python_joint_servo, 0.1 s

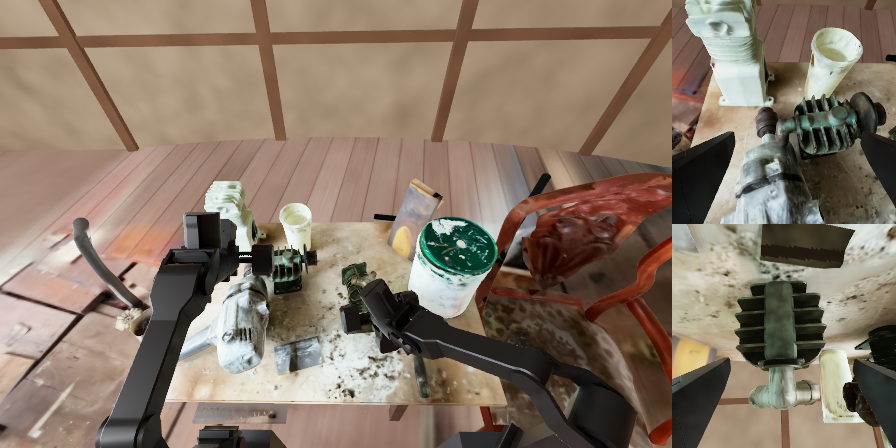R joints 47 91 53 -9 20 -156, 327 -21 110, 69 23 -68, -27 96 5, 86. L joints 0 71 73 -44 0 0, 356 282 274, 74 0 -67, 1 -100 1, 86. Camera -69 48 829, 68 2 -73, 1 -100 -2
right.servo_j([0.813, 1.594, 0.922, -0.149, 0.358, -2.722])
right.gripper.move(0.086)
left.servo_j([0.002, 1.240, 1.272, -0.761, 0.007, -0.008])
left.gripper.move(0.086)

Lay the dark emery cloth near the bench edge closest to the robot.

right.servo_j([0.828, 1.633, 0.983, -0.264, 0.356, -2.654])
